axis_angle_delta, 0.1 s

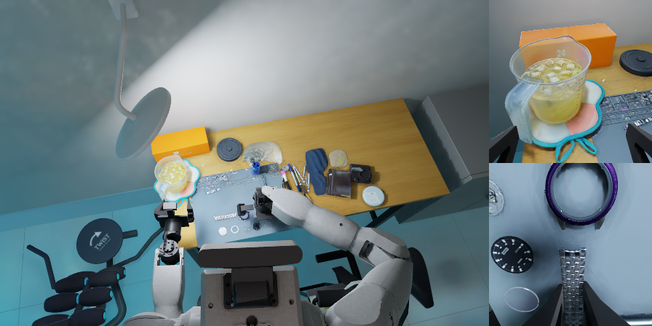R 430 -92 12, -3 -1 -100, 100 6 -3, 17. L 459 239 138, 95 -2 -32, -3 -100 -2, 89. Camera 45 14 1327, 43 -3 -90, -6 -100 0

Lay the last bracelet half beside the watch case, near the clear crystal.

right position: 0.5 0.2 0.3; rotation: 0.08 -0.76 0.64 0.8; gripper: 1.2
